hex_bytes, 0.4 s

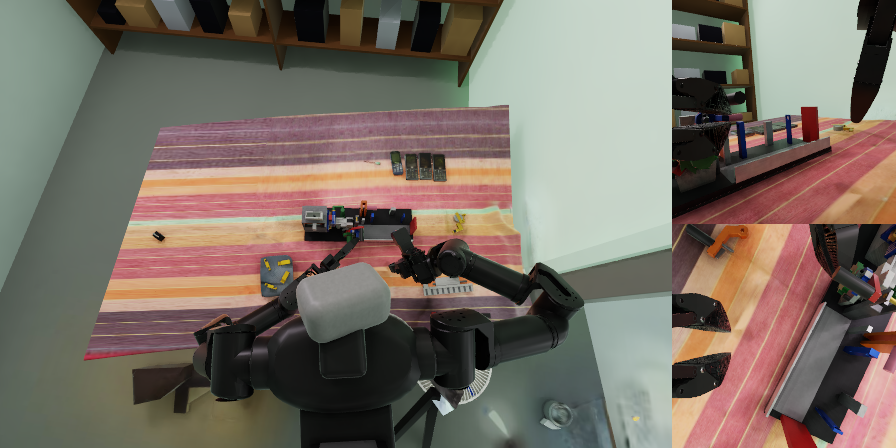R 206 1189 216, -13 96 23, 89 1 46, 23. L 58 1182 301, 71 12 69, -14 99 -3, 7. Camera 1286, -1 96 30, 100 2 0

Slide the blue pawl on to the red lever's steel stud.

800800800800800800BEB8018337F55CF80BA68FFF
